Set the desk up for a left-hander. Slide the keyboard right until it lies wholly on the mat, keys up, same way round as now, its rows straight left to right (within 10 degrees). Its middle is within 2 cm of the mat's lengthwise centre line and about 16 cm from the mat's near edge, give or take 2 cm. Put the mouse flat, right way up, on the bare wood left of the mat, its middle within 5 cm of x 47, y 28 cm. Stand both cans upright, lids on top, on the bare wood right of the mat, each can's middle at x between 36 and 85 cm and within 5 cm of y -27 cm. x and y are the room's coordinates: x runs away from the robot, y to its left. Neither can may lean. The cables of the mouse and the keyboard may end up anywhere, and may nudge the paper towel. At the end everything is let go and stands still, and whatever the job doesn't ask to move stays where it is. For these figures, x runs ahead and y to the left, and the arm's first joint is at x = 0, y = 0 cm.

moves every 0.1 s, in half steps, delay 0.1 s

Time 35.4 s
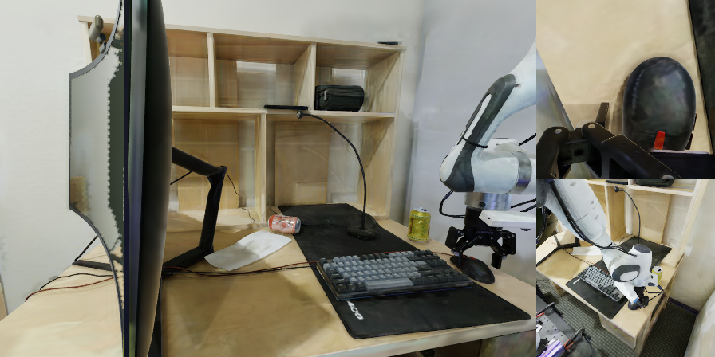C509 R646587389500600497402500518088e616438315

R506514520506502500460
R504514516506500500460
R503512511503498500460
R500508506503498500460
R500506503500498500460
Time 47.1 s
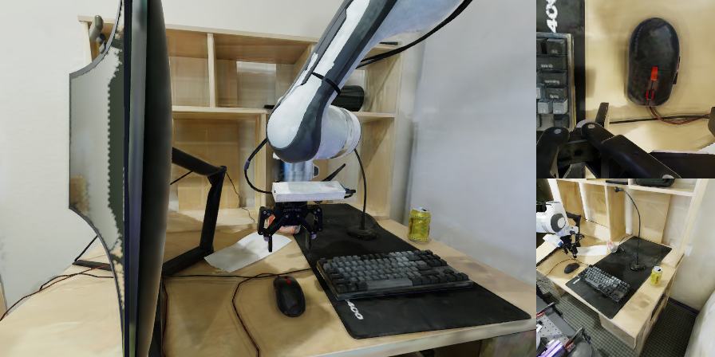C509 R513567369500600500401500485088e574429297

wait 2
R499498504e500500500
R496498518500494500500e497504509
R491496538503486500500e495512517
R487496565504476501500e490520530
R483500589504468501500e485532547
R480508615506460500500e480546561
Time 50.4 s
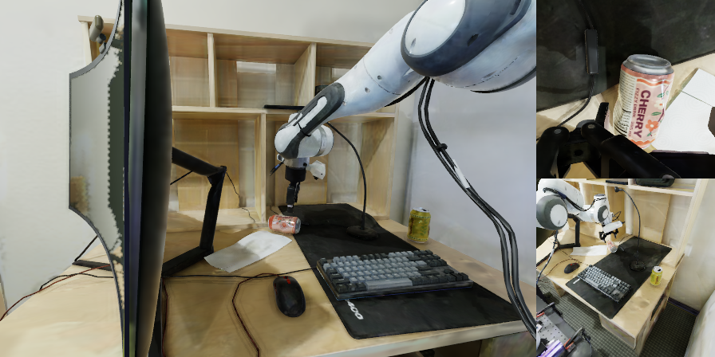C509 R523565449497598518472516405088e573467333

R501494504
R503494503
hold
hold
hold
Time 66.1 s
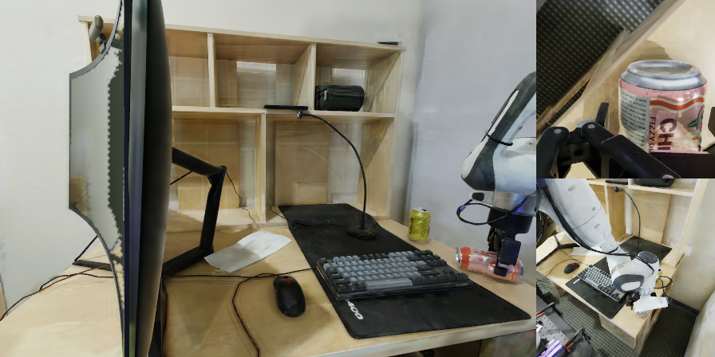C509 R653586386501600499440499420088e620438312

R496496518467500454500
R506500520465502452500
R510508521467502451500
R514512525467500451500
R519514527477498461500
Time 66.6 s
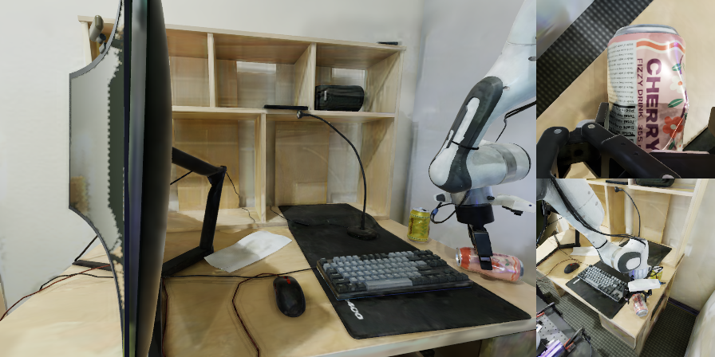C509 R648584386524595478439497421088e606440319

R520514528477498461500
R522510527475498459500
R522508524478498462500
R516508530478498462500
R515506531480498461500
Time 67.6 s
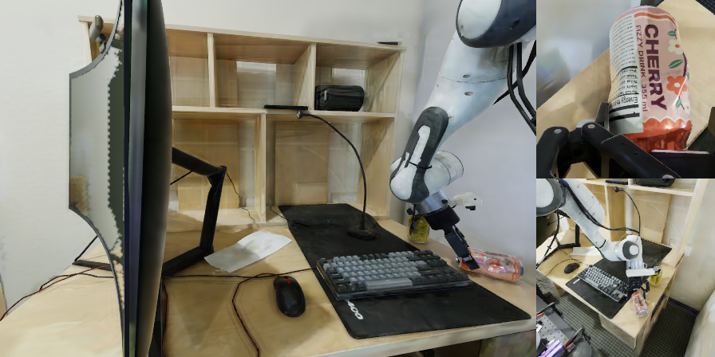C509 R647585389546580461439497421088e594451329

R523502517498498487500
R514504514498498490500
R507504513499498493500
R503504506
hold
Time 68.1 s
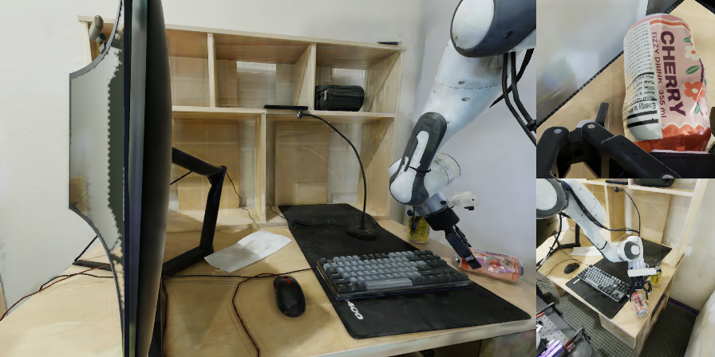C509 R649586391551576461439499421088e593454330

hold
hold
R500496497
R500496497
R497498497
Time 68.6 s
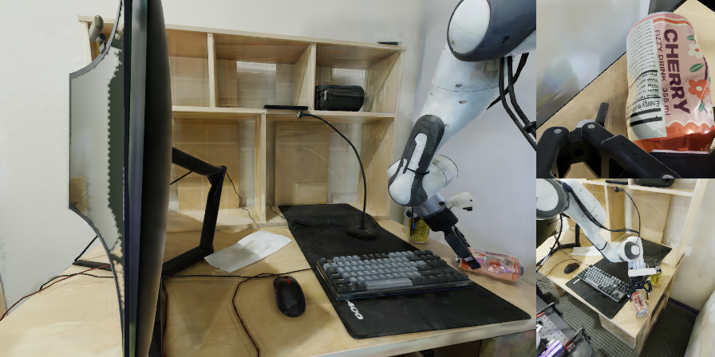C509 R650586391552576460439500420088e593454331

R497498497
R497498497501500501460
R497498497501500501460
R497498497501500501460
R497498497501500501460
R497498497501500501460
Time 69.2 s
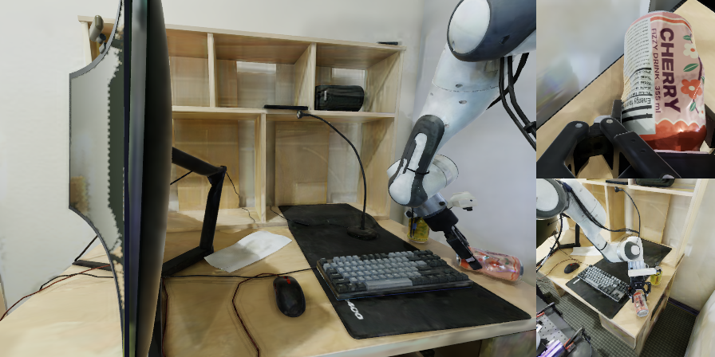C509 R650586391552576461439500420058e593454331

R497498497501500501460
R499500496499500501460
R499500496499500501460
R497500497500500500460
hold
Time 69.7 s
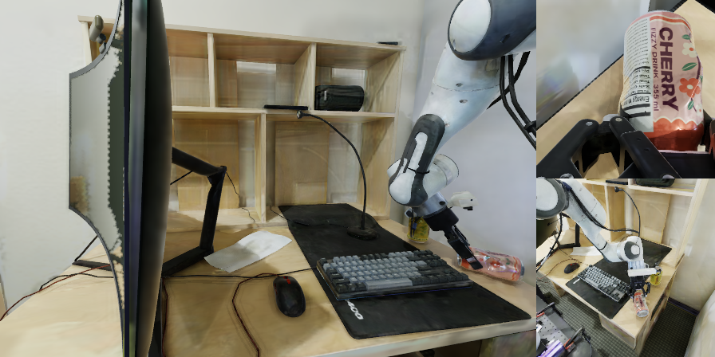C509 R650585391551576460439500421056e593454330

hold
hold
hold
R499492501507500510490
R500482503513500518490
R499470504522500529490
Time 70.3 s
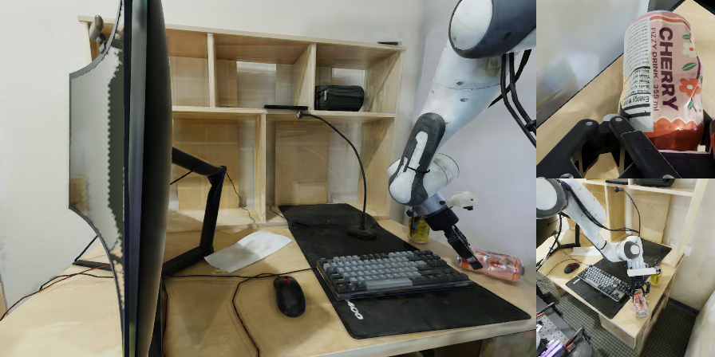C509 R649585391550577462439500421056e594451328

R497460503529500539490
R494456500533500546490
R491454497533500549490
R489456494533500549490
R487458496535498548490
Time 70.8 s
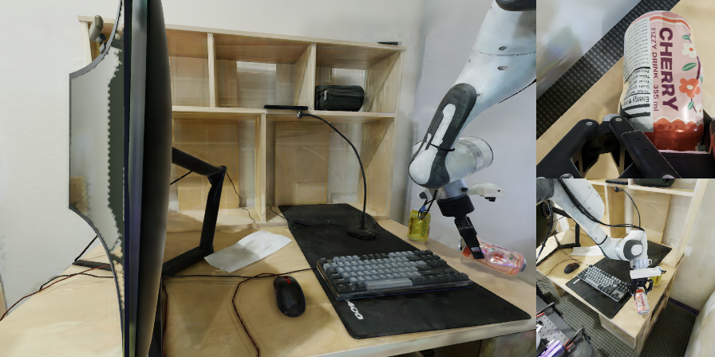C509 R650577392530592477439500421056e602440319

R487464499535498548490
R489468500534498545490
R490474502534498545490
R494476503536500543490
R496480504536500543490
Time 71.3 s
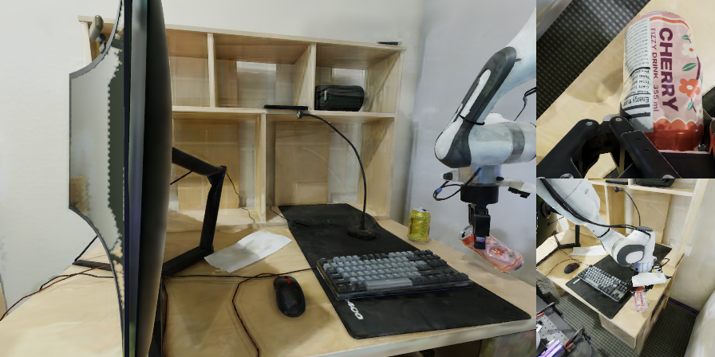C509 R647570392502600496439498421056e611432308

R500482506536500541490
R503484506536500541490
R504486507536500541490
R506490508537500539490
R506492508536500541490
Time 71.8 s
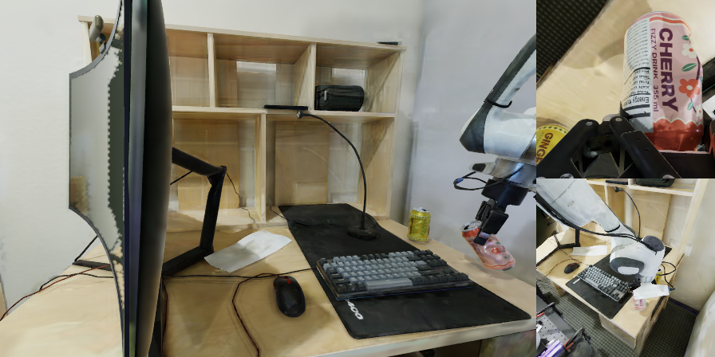C509 R646567392476596517439498421056e618429302

R503492508534500542490
R502494510534500542490
R503498514534500542490
R504504518536500543490
R507512521534500542490
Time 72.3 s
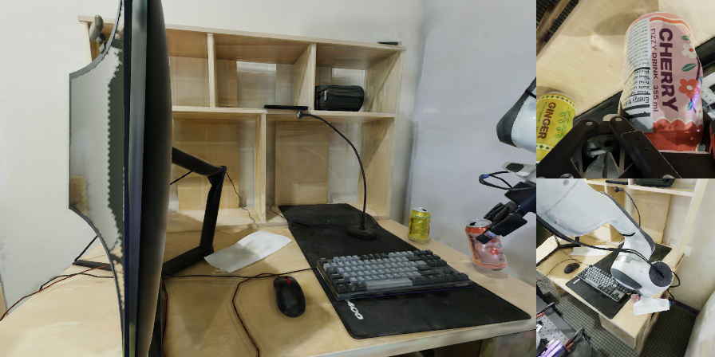C509 R645564390453582533440498420056e626430299

R512514525534500539490
R516520530529502531490
R516522532524502524490
R516526532517502514490
R513526532513502510490
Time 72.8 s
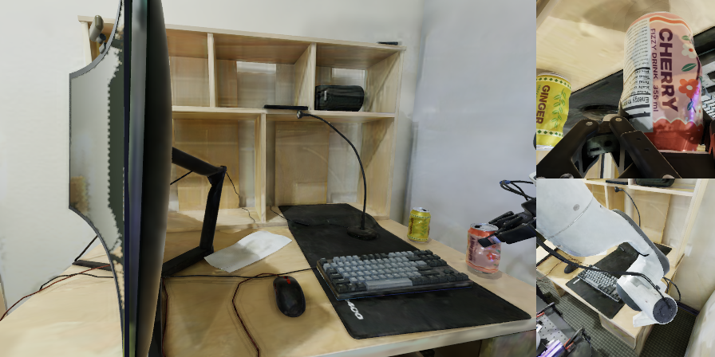C509 R644567390440568542441498419056e633434299

R515520531510504507490
R516520530509504506490
R519522527509504506490
R520520525510504504490
R519518524510504504490
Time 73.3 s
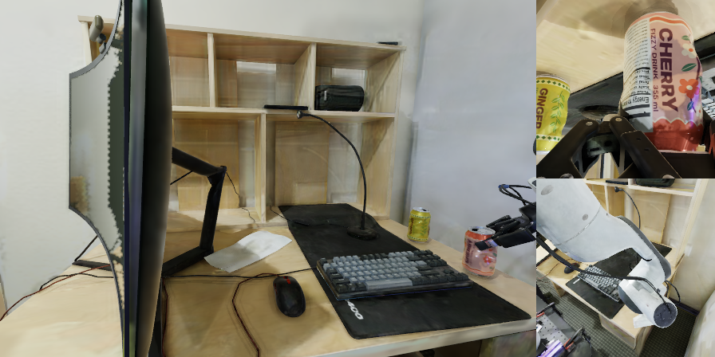C509 R643569391439567542441498419056e635436301

R519516524510504504490
R522512524509504503490
R522510524509506503490
R522510524507506504490
R519512518506504503490
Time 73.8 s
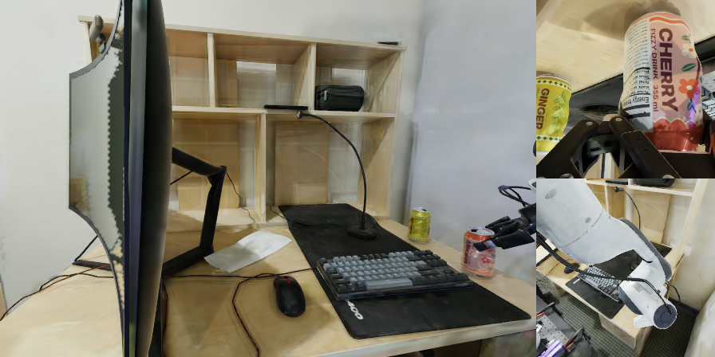C509 R644569392439566544440499420056e636437301

R514512511
R506508506
R501504501
hold
R499502496
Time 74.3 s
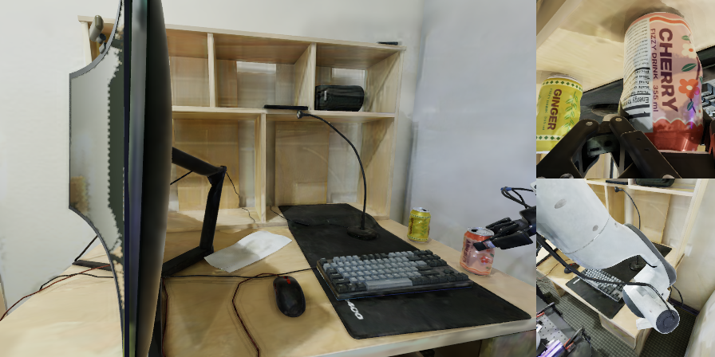C509 R646570394439564546440500420056e638439302

R499502496
R499502496
R499502496
R499502496
R499502496
R499502496
R499502496500500500533
R499502496500500500533
R499502496500500500533
R497500497500500500526
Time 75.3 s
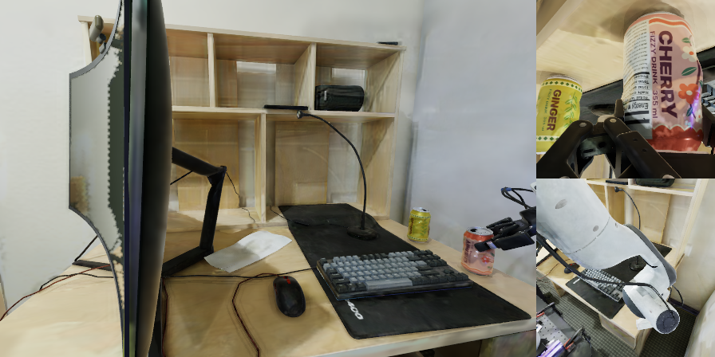C509 R646571394439564546440500420071e638439303

R497496500500500500517
R497492503500500500508
R499492501
R499492501
R500492500
R500492500
R500492500
R500492500
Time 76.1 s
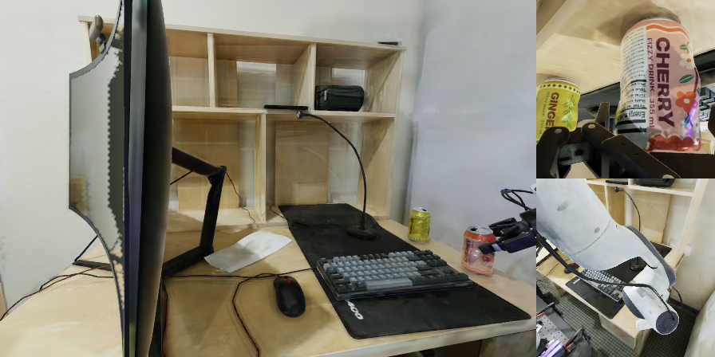C509 R646571394439564546440500420088e638439303

R500494500
R515478487
R532462473
R552436456
R566414441
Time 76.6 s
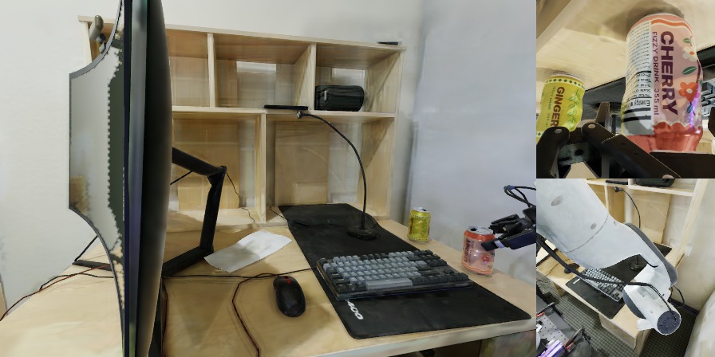C509 R649567393439564547439501421088e637437300

R557406441
R543406447
R518438462494498500500
R501470470493496499500
R491496477493496499500
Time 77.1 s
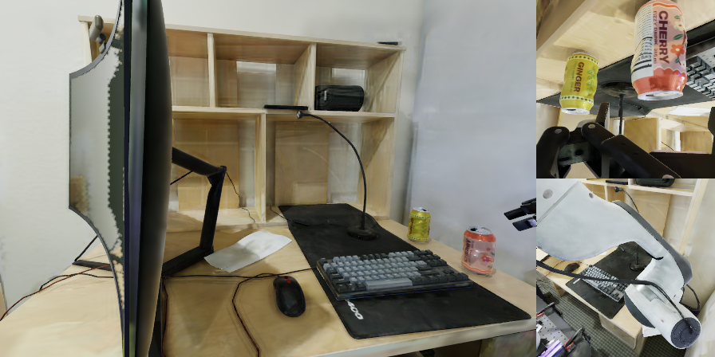C509 R659551387440563549438502421088e634431293

R491510480492496500500
R494512483493496501500
R496512484494496500500
R498508490
R500504494
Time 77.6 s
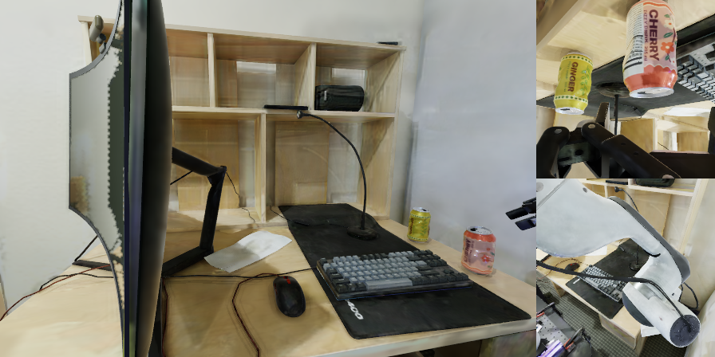C509 R657552385439564547439500420088e633430292

R503502497
hold
hold
hold
hold
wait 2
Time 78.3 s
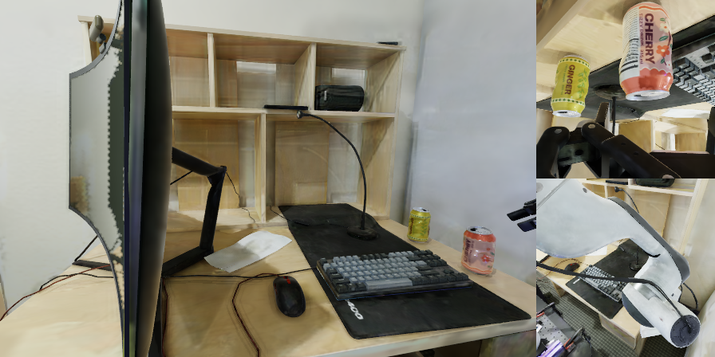C509 R658552384439564546440500420088e633430292

hold
hold
hold
hold
hold
